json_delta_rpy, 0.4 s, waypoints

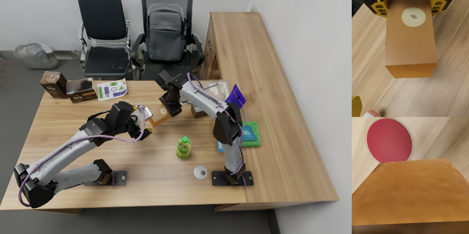R 311 7 148, 13 18 -97, -79 -58 -21, 59. L 206 119 210, 54 -48 -69, -79 -57 -22, 94. Camera -195 -10 945, 50 -2 -87, 0 -100 2

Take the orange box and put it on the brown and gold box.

{"right": {"position": {"x": -1.2, "y": 0.8, "z": -1.8}, "rotation": {"roll": -0.1, "pitch": 0.8, "yaw": 0.3}, "grip": 0.56}, "left": {"position": {"x": -0.5, "y": 2.3, "z": 0.1}, "rotation": {"roll": 0.0, "pitch": 0.1, "yaw": 0.4}, "grip": 1.00}}
